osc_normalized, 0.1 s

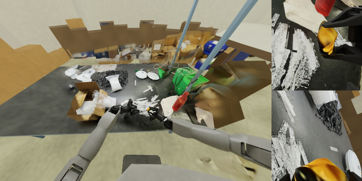R 524 -62 158, 70 69 -19, 47 -23 85, 54. L 512 60 195, 26 -89 -37, -86 -39 32, 59. Base. Camera 162 58 863, 66 2 -75, 1 -100 -2

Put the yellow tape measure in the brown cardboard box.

[-0.001, 0.068, 0.005, 0.012, -0.023, 0.015, 0.68, -0.002, -0.052, -0.010, -0.013, 0.003, -0.016, -0.34, 0.000, 0.000, 0.000]
